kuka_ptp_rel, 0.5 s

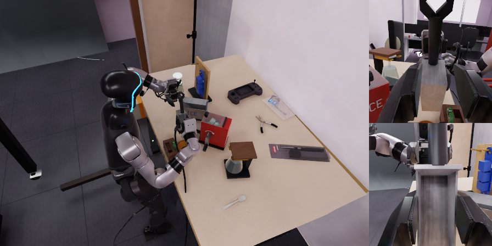R joints -32 -27 5 -10 41 25 65, 257 3 193, 2 99 14, 100 -2 -6, 36. L joints -68 76 -76 -5 -96 -27 -59, 256 42 237, 0 -98 19, -100 1 6, 36. Camera 29 -636 965, 23 60 -77, 93 -36 0

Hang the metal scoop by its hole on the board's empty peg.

R: PTP_REL {A1 0.00, A2 0.01, A3 0.00, A4 0.00, A5 0.00, A6 0.05, A7 0.00}
R: GRIP(0.4)
L: PTP_REL {A1 -2.88, A2 -4.97, A3 -0.11, A4 -1.23, A5 2.70, A6 1.71, A7 7.27}
L: GRIP(36.4)
